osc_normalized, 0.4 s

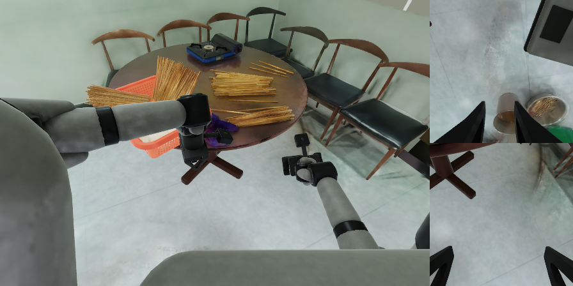R 585 -269 30, 73 -11 -67, 2 -98 18, 89. L 467 111 162, 0 -1 -100, -96 -27 0, 28. Base. Camera 64 61 661, 70 -1 -71, -1 -100 1

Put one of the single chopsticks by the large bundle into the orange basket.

[0.000, 0.000, 0.000, 0.000, 0.000, 0.000, -0.98, 0.000, 0.000, 0.000, 0.000, 0.000, 0.000, 0.39, 0.115, -0.056, -0.004]
